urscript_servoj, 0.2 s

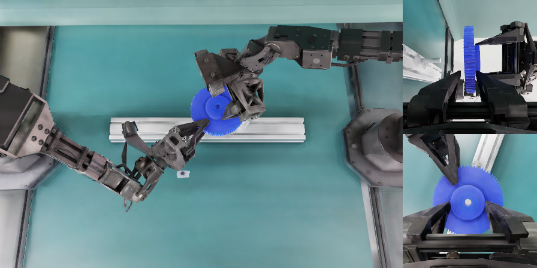R joints -13 4 14 19 54 -43, 56 -36 181, -17 42 -89, 94 34 -1, 55. L joints -22 27 35 -69 -79 -59, 18 1 154, 70 -71 -1, -1 -2 100, 23. Camera -282 9 943, 33 0 -94, -1 -100 0
servoj([-0.2333, 0.0727, 0.2475, 0.3300, 0.9342, -0.7488]) # right
rq_move(63) # right
servoj([-0.3783, 0.4635, 0.6024, -1.1975, -1.3752, -1.0268]) # left
rq_move(176) # left

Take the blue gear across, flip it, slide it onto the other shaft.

servoj([-0.2278, 0.0635, 0.2392, 0.3365, 0.9274, -0.7567]) # right
rq_move(113) # right
servoj([-0.3764, 0.4631, 0.6053, -1.1955, -1.3797, -1.0358]) # left
rq_move(255) # left
